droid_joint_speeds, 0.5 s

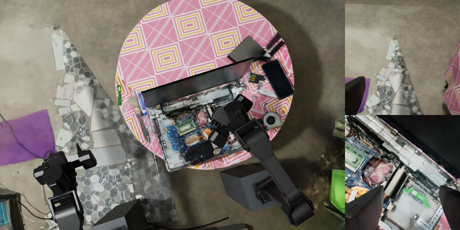R joints 14 76 71 -54 -3 -25, 319 -221 195, 49 17 -86, 59 -78 18, 48. L joints 1 70 74 -43 0 -1, 356 318 278, 77 2 -64, 3 -100 1, 86. Camera 227 -12 1511, 11 -3 -99, -31 -95 0

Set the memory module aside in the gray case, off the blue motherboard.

[0.48, 0.70, 0.37, -0.35, 0.05, -0.73, 0.62, 0.00, 0.00, 0.00, 0.00, 0.00, 0.00, 0.00]
